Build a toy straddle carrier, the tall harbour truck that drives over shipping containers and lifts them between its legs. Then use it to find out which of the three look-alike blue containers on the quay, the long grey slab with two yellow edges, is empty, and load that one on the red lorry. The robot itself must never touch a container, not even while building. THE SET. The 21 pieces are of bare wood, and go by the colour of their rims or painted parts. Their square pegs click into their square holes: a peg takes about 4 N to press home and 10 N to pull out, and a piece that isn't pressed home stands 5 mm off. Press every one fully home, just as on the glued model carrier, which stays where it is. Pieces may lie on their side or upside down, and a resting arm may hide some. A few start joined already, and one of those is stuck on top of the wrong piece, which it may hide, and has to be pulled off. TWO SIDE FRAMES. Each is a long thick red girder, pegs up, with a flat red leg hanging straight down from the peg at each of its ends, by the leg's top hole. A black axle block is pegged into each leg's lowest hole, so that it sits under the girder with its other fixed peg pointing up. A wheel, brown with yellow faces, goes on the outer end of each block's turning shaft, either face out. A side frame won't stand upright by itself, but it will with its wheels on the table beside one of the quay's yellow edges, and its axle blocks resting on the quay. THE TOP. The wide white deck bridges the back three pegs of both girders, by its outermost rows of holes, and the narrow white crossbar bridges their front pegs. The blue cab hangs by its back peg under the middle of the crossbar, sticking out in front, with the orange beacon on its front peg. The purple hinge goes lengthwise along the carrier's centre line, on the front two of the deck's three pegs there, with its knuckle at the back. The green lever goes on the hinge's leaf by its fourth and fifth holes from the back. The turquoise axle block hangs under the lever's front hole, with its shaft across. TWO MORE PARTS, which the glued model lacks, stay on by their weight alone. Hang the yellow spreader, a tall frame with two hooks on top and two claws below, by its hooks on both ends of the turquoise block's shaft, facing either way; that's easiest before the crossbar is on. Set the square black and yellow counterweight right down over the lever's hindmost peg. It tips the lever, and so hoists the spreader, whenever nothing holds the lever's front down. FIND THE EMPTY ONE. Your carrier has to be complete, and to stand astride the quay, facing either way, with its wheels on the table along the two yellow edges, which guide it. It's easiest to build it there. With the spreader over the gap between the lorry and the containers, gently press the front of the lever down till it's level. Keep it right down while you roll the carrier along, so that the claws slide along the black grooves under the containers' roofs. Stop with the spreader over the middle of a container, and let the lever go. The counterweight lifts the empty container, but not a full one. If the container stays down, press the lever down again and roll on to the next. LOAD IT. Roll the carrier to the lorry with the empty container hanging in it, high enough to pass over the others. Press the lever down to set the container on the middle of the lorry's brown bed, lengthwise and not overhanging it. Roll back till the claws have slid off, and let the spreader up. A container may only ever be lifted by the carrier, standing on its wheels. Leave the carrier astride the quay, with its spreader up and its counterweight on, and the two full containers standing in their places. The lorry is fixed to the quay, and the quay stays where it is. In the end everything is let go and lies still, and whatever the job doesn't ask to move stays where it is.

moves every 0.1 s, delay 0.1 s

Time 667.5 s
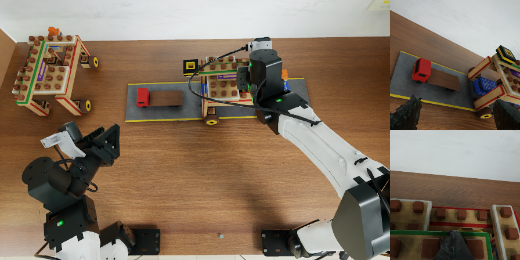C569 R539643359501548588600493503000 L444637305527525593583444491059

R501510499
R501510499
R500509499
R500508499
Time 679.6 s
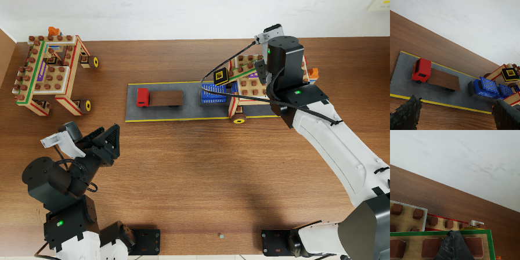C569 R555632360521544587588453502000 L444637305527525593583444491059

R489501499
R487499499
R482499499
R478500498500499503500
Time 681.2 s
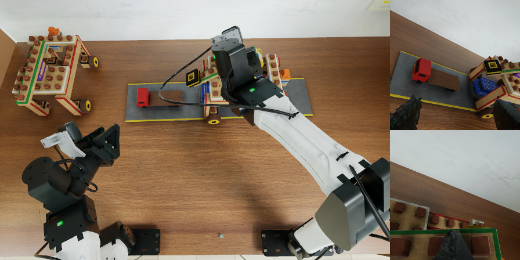C569 R529632359523544587586450503000 L444637305527525593583444491060

R467500498501499505500
R468500498501499505500
R469500498501499505500
R470500498501499504500
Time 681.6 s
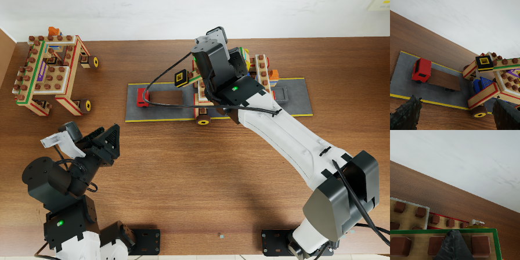C569 R521632359522544587586450503000 L444637305527525593583444491060

R471500498501499504500
R472500498501499504500
R474500498500499505500
R475500498500500505500
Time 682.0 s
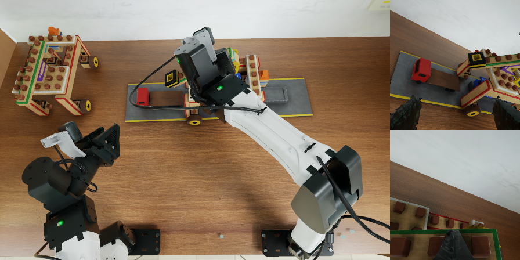C569 R514632358522544587586449503000 L444637305527525593583444491060

R477500498501500505500
R479500498501499505500
R482500498501499504500
R485500499500499504500
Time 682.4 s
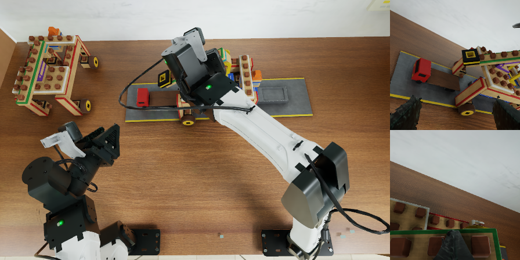C569 R509632358523544587587450503000 L444637305527525593583444491060

R487500499500499504500
R487500499500499504500
R490500499500499504500
R491500498501499504500
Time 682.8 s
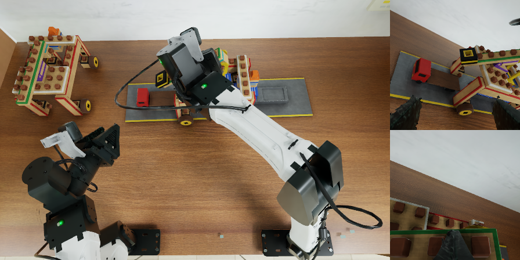C569 R507632358523544587586449502000 L444637305527525593583444491060

R491500498501498505500
R491501498501498504500
R491501498501498504500
R492501498500498504500
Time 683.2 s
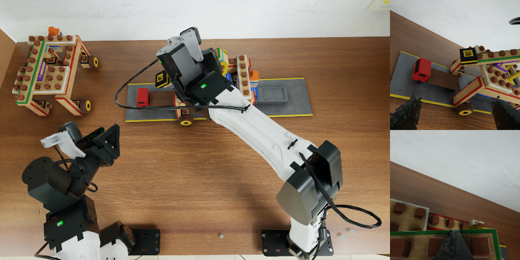C569 R507632358523544587587450502000 L444637305527525593583444491060

R494502498500499503500
R497502499
hold
R502502501
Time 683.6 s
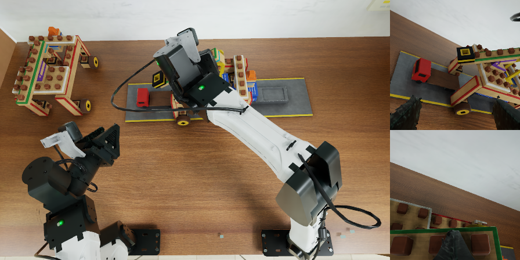C569 R505632358520544588588453503000 L444637305527525593583444491060

R502502501
R502502501
R502502500
R502501500
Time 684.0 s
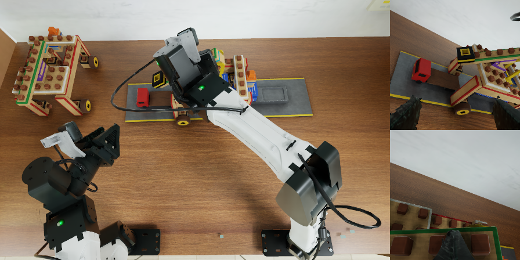C569 R504632358520544588588453503000 L444637305527525593583444491060

R502501500
R502501500
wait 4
R497489500
R492478499
R496472492501500503500
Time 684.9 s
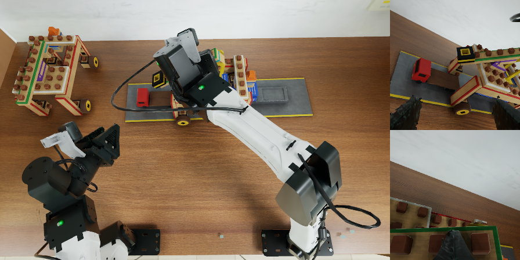C569 R505632357521545587588452504000 L444637305527525593583444491060

R500468484505499508500
R507473474506498510500 L510495511497504499460
R512475467506497512500 L520491522494509498460
R515477465506497513500 L531486533491511497461
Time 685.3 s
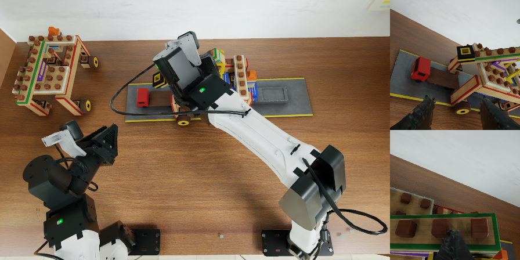C569 R505632353519547586588454506000 L446638307530527591582444490030

R516481467505498514500 L537483537490511498479
R515485467505497513500 L543481541488510499500
R513486468505497513500 L546481545487508500500
R513487468505497513500 L549480550486506502500
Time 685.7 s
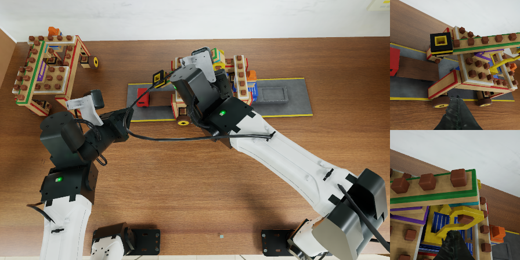C569 R511633342512547587592462507000 L460635319546540579578439486000

R513487468505497513500 L551478552486503503500
R514488468504497513500 L549480552487501505500
R514488469504497513500 L546481549489499506500
R513489470505497514500 L541483545491497506500
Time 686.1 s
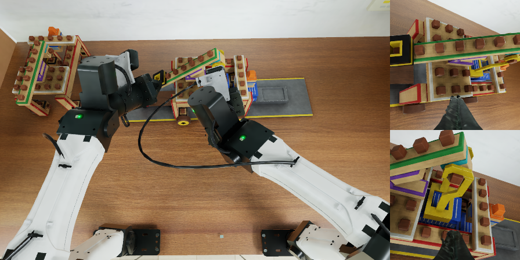C569 R517636332505547588595471510000 L478630336551556565579440490000

R512490470505496513500 L539484542492496507500
R512492470504496513500 L536486538493495507500
R511492470503496513500 L533488536495495506500
R511493470503496513500 L529492531496495506500
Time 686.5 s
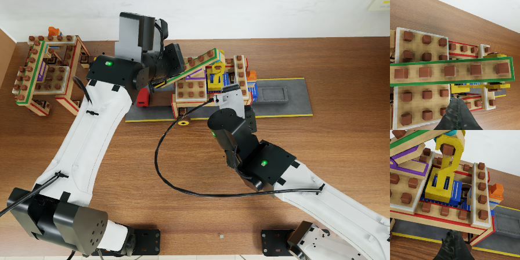C569 R522638322498546589597480513000 L492626348546567558584445497000

R511493471504496513500 L526494527497495506500
R512494471504496513500 L523501520498496504500
R512494471503495513500 L520506514499497503500
R510493474503496512500 L511506504499497502500
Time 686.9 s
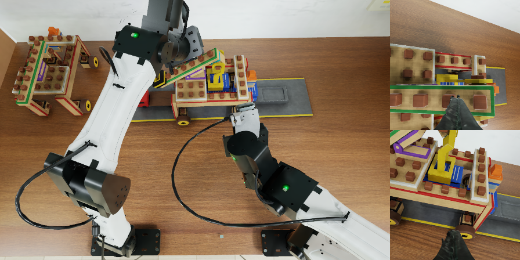C569 R527641312490545589598490517000 L500626357541572556586450501000

R508493477503496511500 L505502499
R502492486502497508500 L502499498
R498489495502498505500 L502499498
R496489499502499504500 L503499498
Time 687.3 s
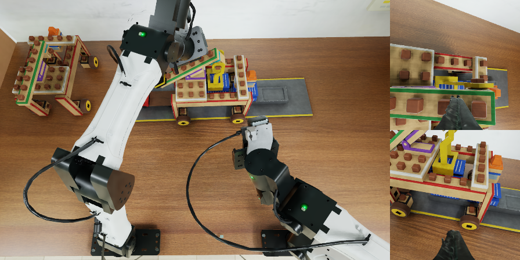C569 R530641306483543589598498520000 L502627357539573556587451503000

R497489499502499503500 L503498497
R498489499502500503500 L503498497
R498489500502500502500 L503498498
R498489500502500502500 L501498498
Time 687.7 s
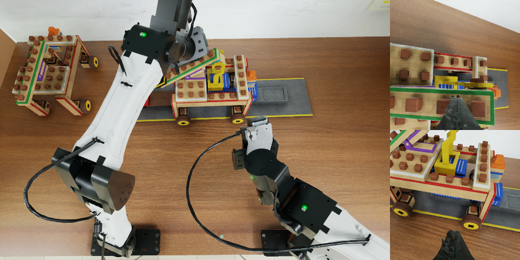C569 R529642306482543588598498521000 L502627357539573556587451504000

R499488500502500502500 L500498499
R499488500502500502500 L500498499
R499488500502500502500 L500498499
R499488501503500503500 L500498499
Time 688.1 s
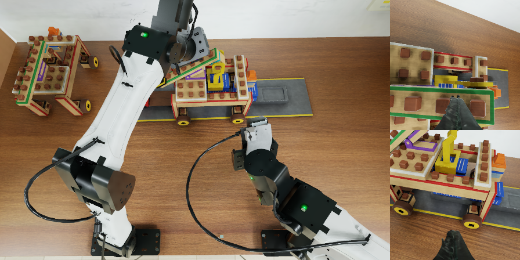C569 R529641306482543588598499521000 L502627357538573556587451504000

R500490501502500502500 L500498499
R500494501 L500498499
R500496501 L500498499
L500498500
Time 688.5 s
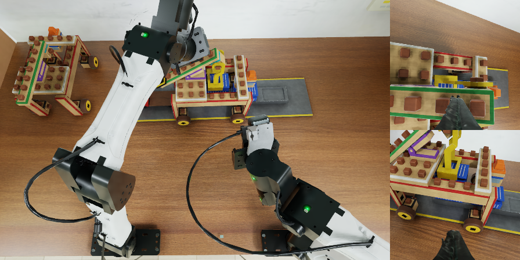C569 R528639306481542589598500521000 L502627357538573556587451504000

hold
L500498500
L501499502502499500500
L502501503503498500500
L503503503
L502507500
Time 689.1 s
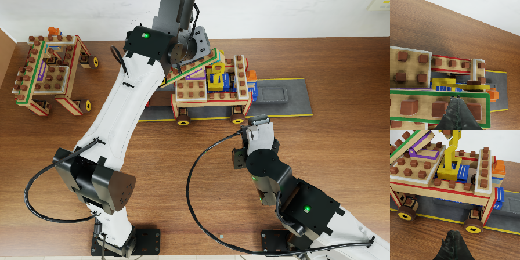C569 R528639306481541589598500521000 L503627358538572558587451503000

L501507500
L501506500
L502506499
L502506499
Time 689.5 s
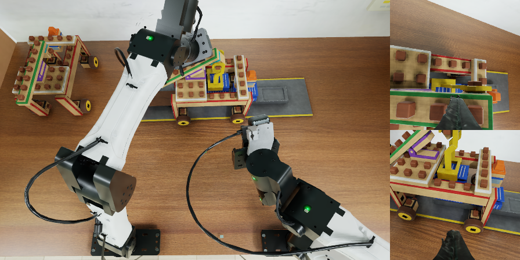C569 R528639306481541589598500521000 L504629358538572558587451504000

L502507499
L502506499
L502506499
L502506500
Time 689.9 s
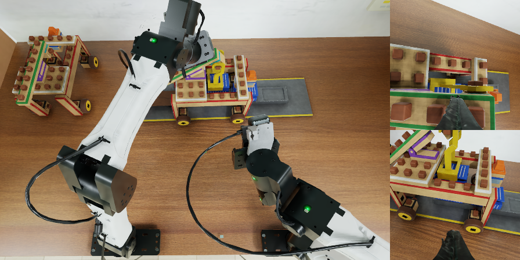C569 R528639306481541589598500521000 L505630358538572558587451504000

L501505499
L500503499
L500502499
hold
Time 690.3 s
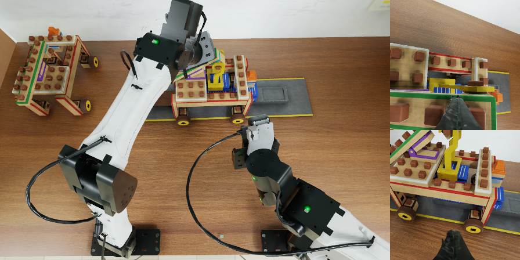C569 R528639306481541589598500521000 L506631358537572558587451504000

hold
hold
hold
hold
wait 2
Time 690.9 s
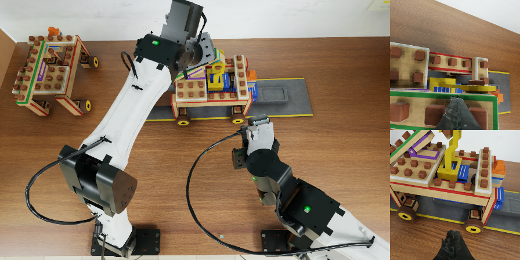C569 R528639306481541589598500521000 L506632358537572558587451505000

hold
L500501500500501501500
L501501500
L499502500500500502500
L497502501
L496502501
L496502500
L494502500
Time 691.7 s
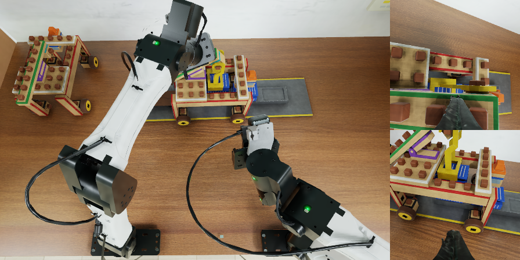C569 R528639306481541589598500521000 L506632358537572558588452505000

L491502500
L488501500
L486501500
L481500502
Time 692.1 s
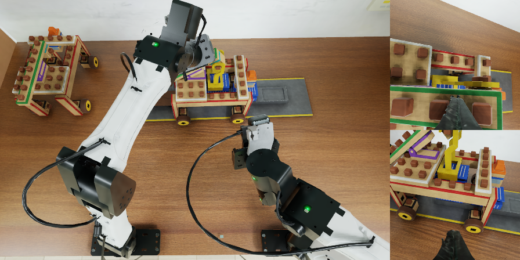C569 R528639306481541589598500521000 L505632357536573558588452505000

L478500502
L473501503
L469503503
L467504503
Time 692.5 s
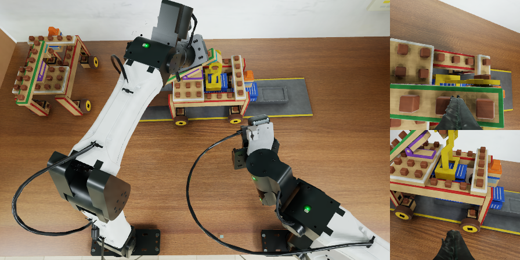C569 R528639306481541589598500521000 L500631356537572558587451504000

L468504502
L468504502
L468504502
L467504501
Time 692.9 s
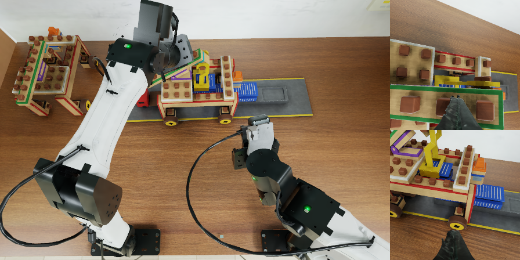C569 R528639306481541589598500521000 L491631356536572559587451506000

L467504501
L467505500
L470504499500504500500
L474504498500504502500
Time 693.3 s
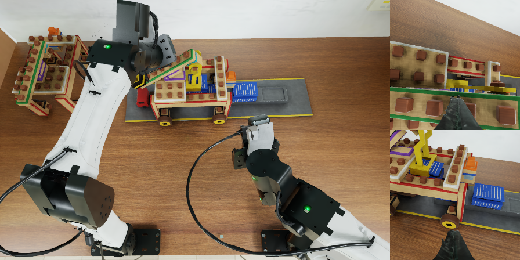C569 R528639306481542589598500521000 L481631357534573560588453507000

L476503498500504504500
L480505498499504506500
L481507498499504507500
L482507500500503508500
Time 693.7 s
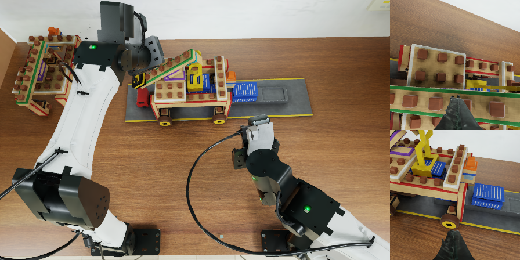C569 R528639306481542589598500521000 L473632356532574559590456506000

L482507500500502509500
L482509499499501510500
L482510499498501510500
L482510500499501510500
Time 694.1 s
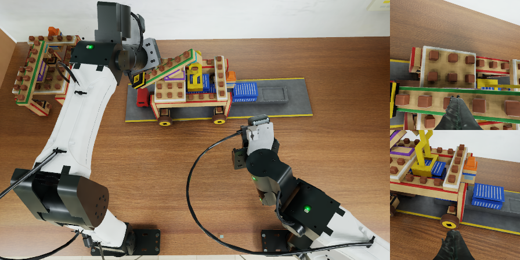C569 R528639306481542589598500521000 L471633356529576558592462504000

L483510501499500509500
L484511501499500508500
L485510501499500508500
L489508501499500506500
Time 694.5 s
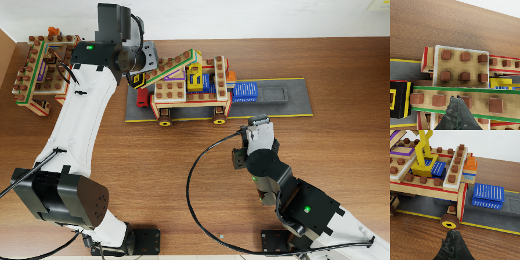C569 R528639306481542589598500521000 L468635355523578558595469504000

L492506501499501505500
L494506501499501504500
L495505501499501503500
L495505501
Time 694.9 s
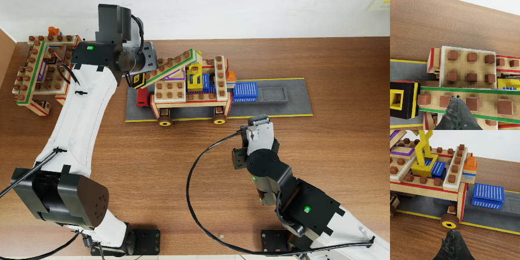C569 R528639306481542589598500521000 L467636355520579558596472504000

L496505500
L496505500
L497505500
L497505500
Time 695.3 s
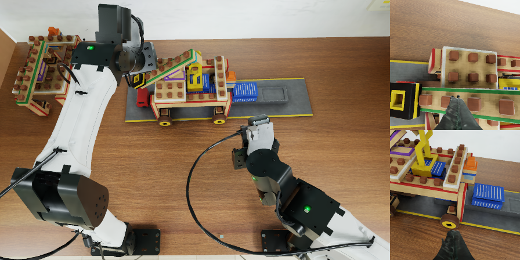C569 R528639306481542589598500521000 L466636355520579558596473504000

L497505500
L497504501
L498504501
L499504501
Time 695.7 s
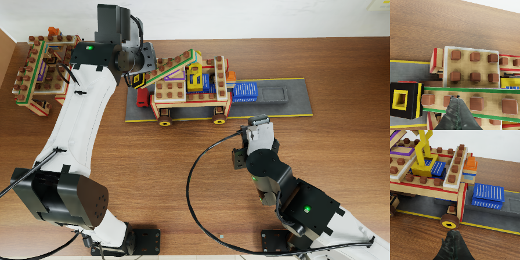C569 R528639306481542589598500521000 L466636355519579558597474503000

L500504501
L500504501
L501503501
L500503501
L500503501
L500503501
L501503501
L501502500
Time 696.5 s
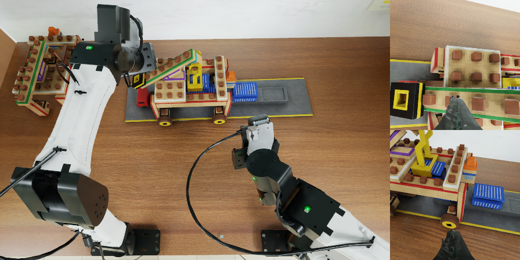C569 R528639306481542589598500521000 L466637355519579558597474504000

hold
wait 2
L495482501501500499500
L490465502503500499500
L506454506506500494500
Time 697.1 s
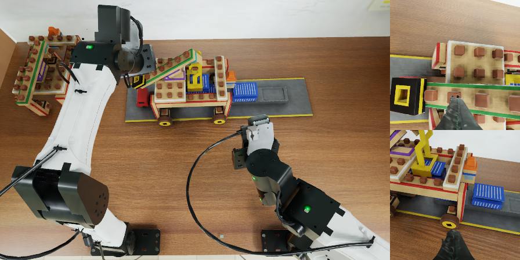C569 R528639306481542589598500521000 L464637354518581555597475505000

L526450508508501489500
L544463504505502484500
L554475503502503481500
L553487500499502481500
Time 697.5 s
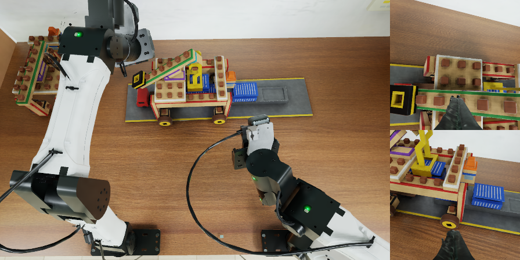C569 R528639306481542589598500521000 L471626356526577559594466504000

L548493501498501482500
L539492499500500486500
L532491497502500489500
L522498497500500493500
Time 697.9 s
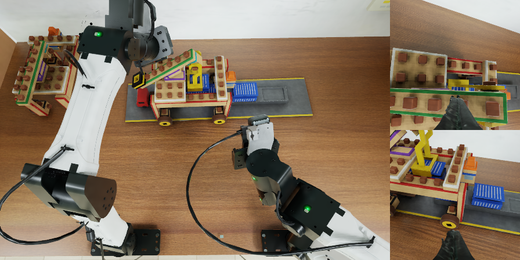C569 R528639306481542589598500521000 L481626357535573558589455504000

L514503497498500496500
L509498498499500497500
L509497498500501497500
L509497499
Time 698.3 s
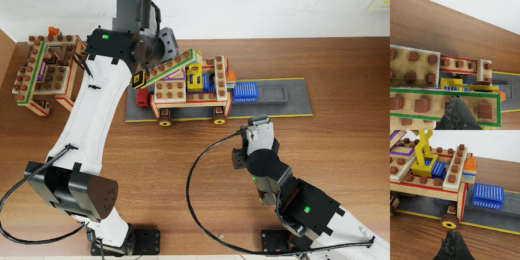C569 R528639306481542589598500521000 L484627357536573558588453505000

L509497498
L509497498
L509497498
L507497499
L505498499
L502498500
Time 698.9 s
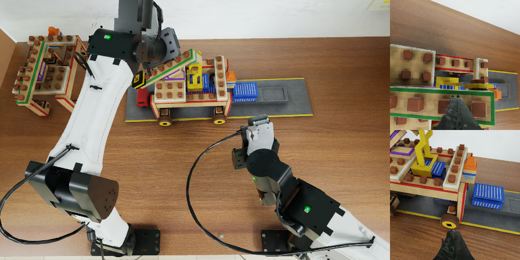C569 R528639306481542589598500521000 L486627357538573557587451505000

hold
hold
hold
L502501501
L503504502502499501500
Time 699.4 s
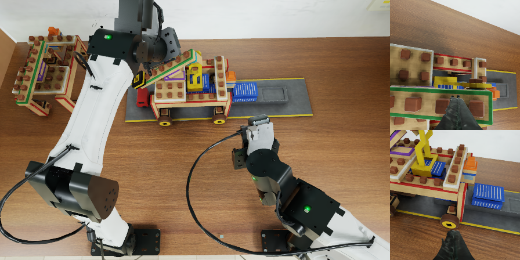C569 R528639306481542589598500521000 L486627357538573557587451504000

L504506501
L502508499
L500503499
L498502500
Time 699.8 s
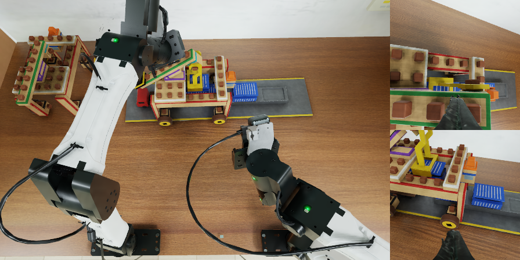C569 R528639306481542589598500521000 L489629357540572557587450503000

L498503500
L499503499
L499502499
L499502499
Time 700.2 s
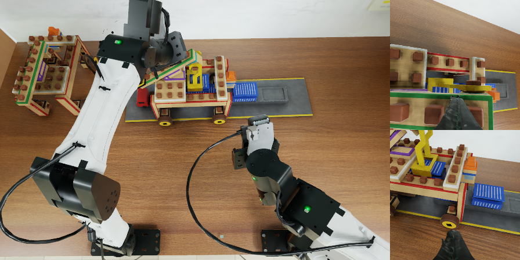C569 R528639306481542589598500521000 L489630357539572557587450503000

L500502499
L499502499
L498500499
L497499499
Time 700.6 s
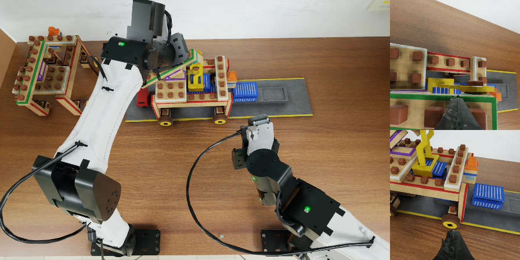C569 R528639306481542589598500521000 L490632358539572558587450503000

L497499498
L497499498
L497499498
L497499498
L497498498
L497498498
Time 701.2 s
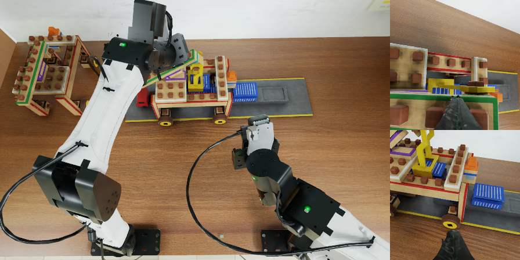C569 R528639306481542589598500521000 L490632357538572558587451504000

L498497499
L499497499
L500497499
L500497499
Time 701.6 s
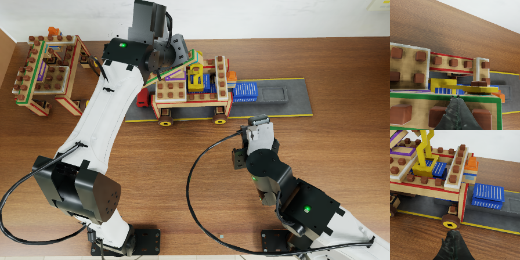C569 R528639306481542589598500521000 L490632357537572558587451504000

L500497499
L500497499
L501498499
L501498499
L500498500
L500498500
L500498500
L500498500
L500498500
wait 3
L502501500500501501500
L504503499
L505503500500501503500
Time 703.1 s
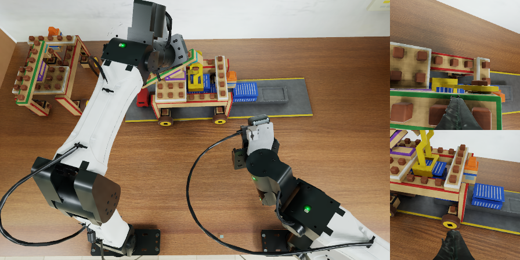C569 R528639306481542589598500521000 L490632357537572558587452505000

L506504500500501505500
L503504501500501504500
L501504501500501503500
L499504501
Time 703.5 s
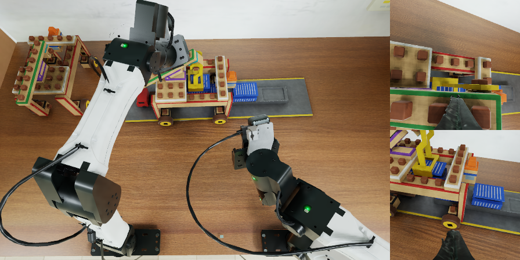C569 R528639306481542589598500521000 L490632357535573559588453505000

L497504501
L493504501
L490504501
L488504500
L484504500
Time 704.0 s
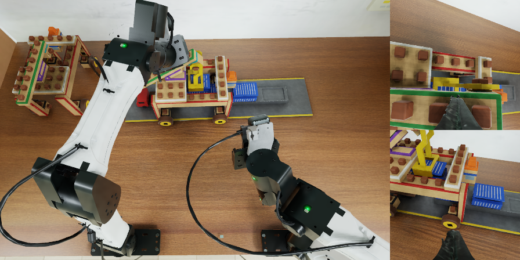C569 R528639306481542589598500521000 L489632357535573558589454504000

L481504500
L479504500
L477505501
L477506502
